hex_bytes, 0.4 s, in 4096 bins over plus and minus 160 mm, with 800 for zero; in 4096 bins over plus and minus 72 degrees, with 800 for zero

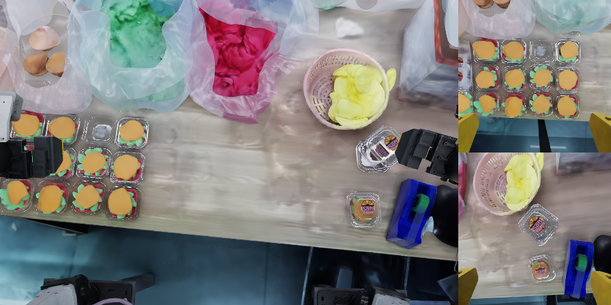R 354 655 170, 0 89 45, 96 13 -24, 94. L -353 653 179, 3 90 43, 100 -1 -4, 94. Camera 953, 0 97 25, 100 0 0

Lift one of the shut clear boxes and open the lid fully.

84B7DEA04813755BAF000800800800800800800000
